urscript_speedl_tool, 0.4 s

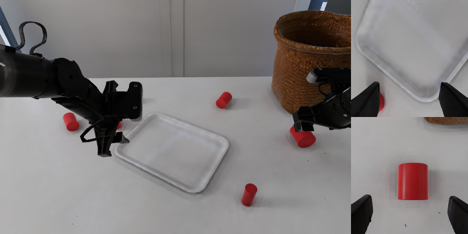R 321 383 420, -3 87 50, 100 0 6, 77. L -127 376 410, 28 86 42, 0 44 -90, 60. Camera 472, -2 64 77, 100 2 0

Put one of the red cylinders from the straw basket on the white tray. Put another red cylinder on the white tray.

speedl(in_tool([0.000, 0.000, 0.000, 0.00, 0.00, 0.00]), a=5) # right
rq_move(56) # right
speedl(in_tool([-0.066, -0.090, 0.006, -0.11, 0.00, -0.64]), a=5) # left
rq_move(78) # left
